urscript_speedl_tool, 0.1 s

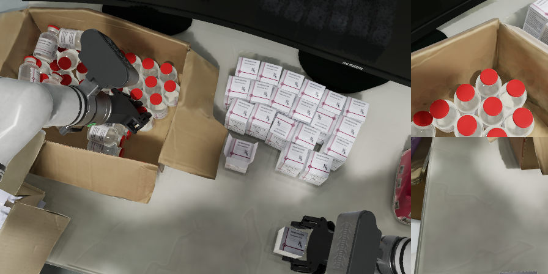R 154 814 64, -55 82 17, 30 0 96, 54. L -120 807 300, 37 88 29, 62 0 -79, 21. Camera 882, 0 96 30, 100 0 0

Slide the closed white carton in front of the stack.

speedl(in_tool([0.010, -0.001, 0.012, 0.01, 0.02, 0.01]), a=5) # right
rq_move(32) # right
speedl(in_tool([0.000, 0.000, 0.000, 0.00, 0.00, 0.00]), a=5) # left
rq_move(196) # left
